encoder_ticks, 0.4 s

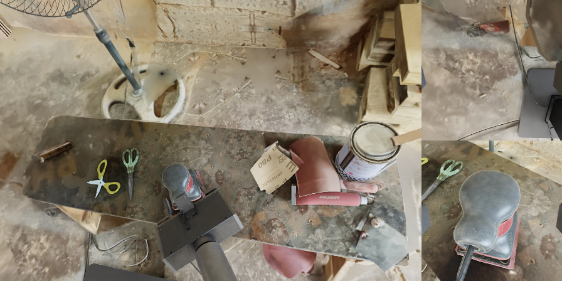R joints 94 -74 -80 -107 58 69 -44, 454 -264 157, 66 56 -50, 65 -76 0, 80. L joints -116 -87 104 -110 -12 135 -22, 454 432 155, -1 1 -100, 4 -100 -1, 80. Camera 315 -461 727, 43 24 -87, 18 -97 -18
3119,1209,1142,827,2705,2831,1547,80,723,1061,3233,802,1907,3579,1798,80

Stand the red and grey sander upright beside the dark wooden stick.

3124,1191,1122,857,2687,2801,1528,80,723,1061,3233,802,1907,3579,1798,80
